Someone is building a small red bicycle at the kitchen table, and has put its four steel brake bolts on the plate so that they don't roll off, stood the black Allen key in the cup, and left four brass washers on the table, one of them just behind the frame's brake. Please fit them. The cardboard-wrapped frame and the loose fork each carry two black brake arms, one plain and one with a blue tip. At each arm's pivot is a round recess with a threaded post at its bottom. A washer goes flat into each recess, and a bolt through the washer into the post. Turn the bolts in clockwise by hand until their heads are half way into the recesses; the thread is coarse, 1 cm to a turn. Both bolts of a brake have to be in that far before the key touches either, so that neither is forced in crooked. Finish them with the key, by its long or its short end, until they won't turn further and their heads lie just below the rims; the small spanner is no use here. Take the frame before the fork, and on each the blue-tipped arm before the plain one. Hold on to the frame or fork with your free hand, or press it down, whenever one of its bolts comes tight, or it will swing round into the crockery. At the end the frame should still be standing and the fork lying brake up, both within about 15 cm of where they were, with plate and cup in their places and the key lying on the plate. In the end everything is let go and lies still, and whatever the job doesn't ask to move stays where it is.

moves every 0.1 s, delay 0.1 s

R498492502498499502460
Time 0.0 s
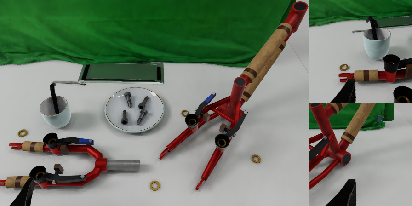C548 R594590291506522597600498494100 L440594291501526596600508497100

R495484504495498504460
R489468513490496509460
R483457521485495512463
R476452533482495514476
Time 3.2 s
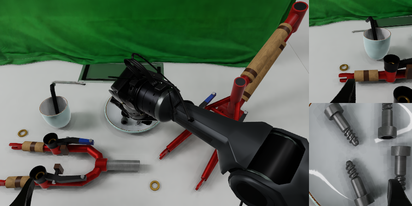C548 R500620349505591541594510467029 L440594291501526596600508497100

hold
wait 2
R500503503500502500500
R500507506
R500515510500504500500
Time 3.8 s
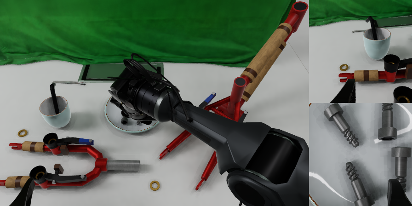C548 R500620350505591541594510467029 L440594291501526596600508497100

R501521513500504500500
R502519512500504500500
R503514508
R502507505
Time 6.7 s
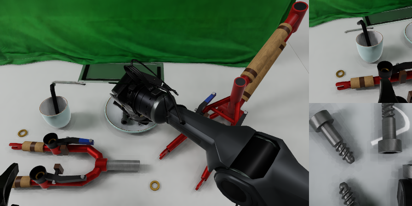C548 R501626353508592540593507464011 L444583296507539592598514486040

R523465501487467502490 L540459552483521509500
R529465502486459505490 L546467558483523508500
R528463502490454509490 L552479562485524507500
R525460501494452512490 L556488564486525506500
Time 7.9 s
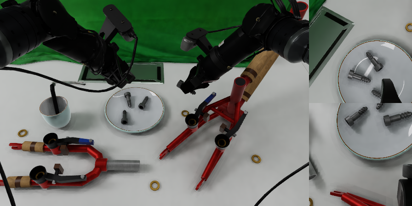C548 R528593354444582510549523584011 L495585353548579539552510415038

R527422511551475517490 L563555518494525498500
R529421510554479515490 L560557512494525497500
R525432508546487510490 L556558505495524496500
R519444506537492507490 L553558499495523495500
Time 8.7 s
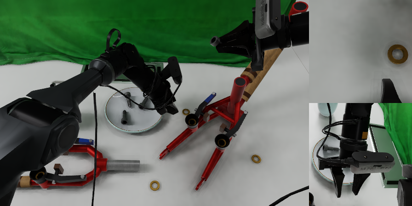C548 R542565358420549534516463592011 L525623361560580504509498400038

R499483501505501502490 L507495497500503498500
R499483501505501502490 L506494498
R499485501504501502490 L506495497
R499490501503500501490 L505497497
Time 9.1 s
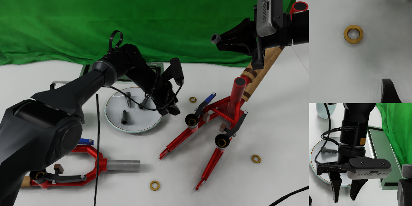C548 R542563358419548535517462591011 L526623360561579503507498400038

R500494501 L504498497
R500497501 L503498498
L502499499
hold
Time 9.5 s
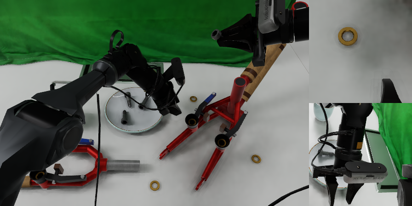C548 R542562358419546536517460590011 L527622360562578502506498400038

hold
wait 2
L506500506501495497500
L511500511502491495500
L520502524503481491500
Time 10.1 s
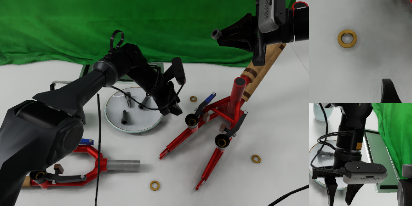C548 R542561358419546536517460590011 L528622360563577502507497400038

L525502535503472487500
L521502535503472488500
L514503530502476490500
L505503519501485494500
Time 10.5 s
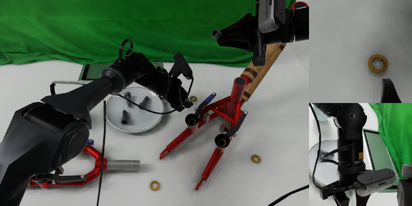C548 R542561358419546536517460590011 L536622369569569521531499405038

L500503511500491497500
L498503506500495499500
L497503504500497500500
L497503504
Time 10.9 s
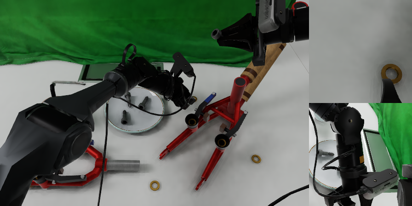C548 R542561358419546536517460590011 L538623372570566528538498408038

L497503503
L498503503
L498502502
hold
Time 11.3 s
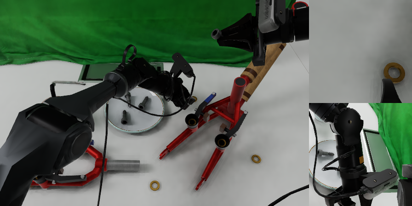C548 R542561358419546536517460590011 L537623372569566529540498408038

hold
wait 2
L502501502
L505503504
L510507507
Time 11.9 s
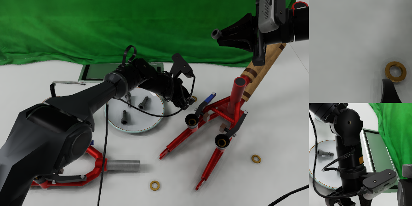C548 R542561358419546536517460590011 L537624373569566529541498409038

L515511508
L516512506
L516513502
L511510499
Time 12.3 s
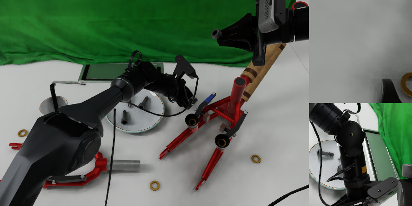C548 R542561358419546536517460590011 L541628377569566531542499409038

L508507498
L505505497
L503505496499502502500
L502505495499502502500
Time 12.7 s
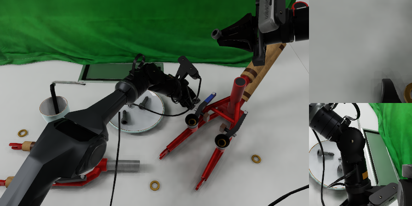C548 R542561358419546536517460590011 L543629378569565531542499409038

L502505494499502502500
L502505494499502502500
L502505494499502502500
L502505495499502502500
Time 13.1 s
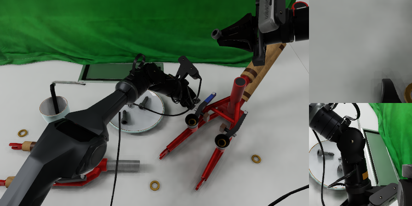C548 R542561358419546536517460590011 L543629378569565532542499409038

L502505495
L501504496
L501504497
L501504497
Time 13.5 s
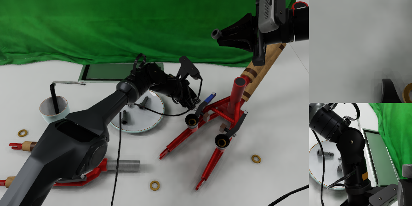C548 R542561358419546536517460590011 L543629377568566531542500409038

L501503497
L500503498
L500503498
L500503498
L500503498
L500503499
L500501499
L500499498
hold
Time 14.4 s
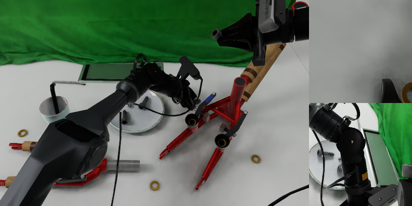C548 R542561358419546536517460590011 L543629377568566531541500409038

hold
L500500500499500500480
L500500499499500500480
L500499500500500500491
